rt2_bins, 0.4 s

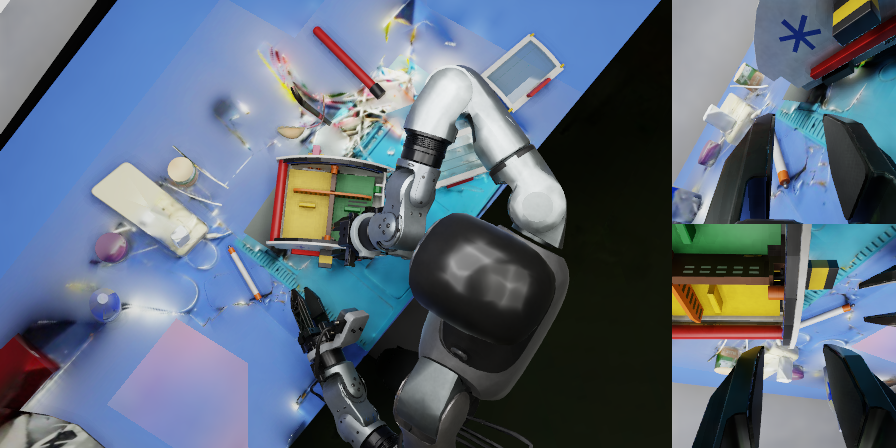R 223 15 136, 45 24 -86, -46 89 1, 31. L 226 108 55, 82 -54 -18, -45 -43 -78, 26. Camera 130 154 1206, 10 -15 -98, -84 -55 0

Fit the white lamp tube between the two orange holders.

0 128 128 128 128 128 128 156 152 139 126 102 175 150 156
